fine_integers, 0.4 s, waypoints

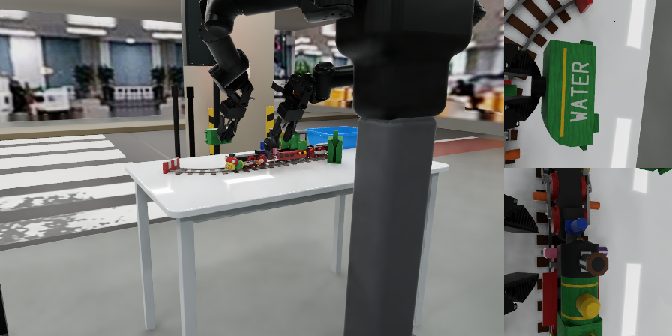R 489 51 117, 49 3 -87, 8 -100 1, 46. L 594 244 124, 49 8 -87, 14 -99 -1, 22. Camera -729 828 344, 86 -46 -23, -47 -88 0
48906,5145,11655,-30309,-1206,-7901,4554,59419,24351,12439,-29871,-2036,-7994,2195

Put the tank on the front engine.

48886,5122,11631,-30315,-1212,-7912,4592,55318,31019,16905,-28212,4299,-8369,0
